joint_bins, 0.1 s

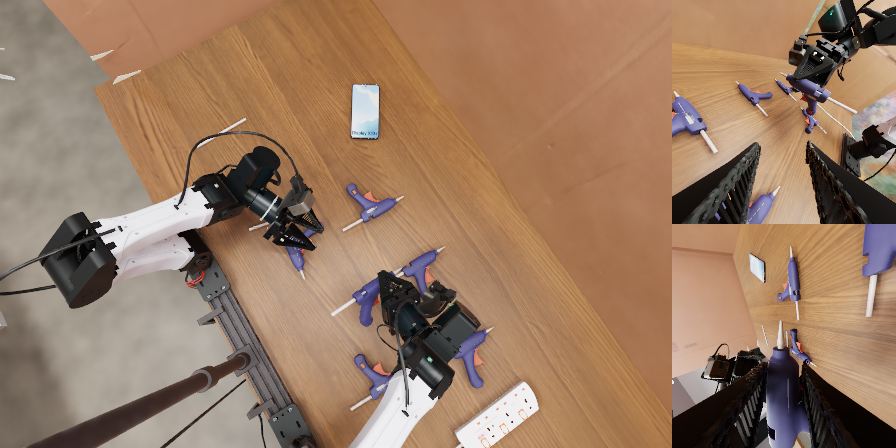R joints 15 98 71 -41 -51 37, 334 -28 172, 6 81 -58, -17 -56 -81, 31. L joints 7 63 27 -8 64 8, 260 128 170, 42 -85 -30, -68 -52 52, 45. Camera 218 -18 999, 11 17 -98, 85 -52 1

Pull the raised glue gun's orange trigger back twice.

131 127 126 129 135 129 0 139 126 129 110 129 145 125
